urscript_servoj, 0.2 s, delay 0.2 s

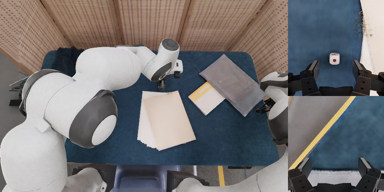R joints -25 35 -15 -113 16 146 39, 465 -648 29, 1 0 -100, -70 71 -1, 74. L joints -17 38 -14 -103 14 138 1, 562 -71 43, -1 3 -100, -100 -8 0, 54. Camera 154 -17 858, 36 4 -93, 9 -100 -1
servoj([-0.4350, 0.6031, -0.2644, -1.9718, 0.2765, 2.5526, 0.6883]) # right
rq_move(33) # right
servoj([-0.3019, 0.6634, -0.2365, -1.7989, 0.2524, 2.4142, 0.0205]) # left
rq_move(94) # left

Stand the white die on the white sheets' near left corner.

servoj([-0.4434, 0.6374, -0.2562, -1.9571, 0.2843, 2.5879, 0.6814]) # right
rq_move(32) # right
servoj([-0.2882, 0.7031, -0.2458, -1.7933, 0.2552, 2.4649, 0.0523]) # left
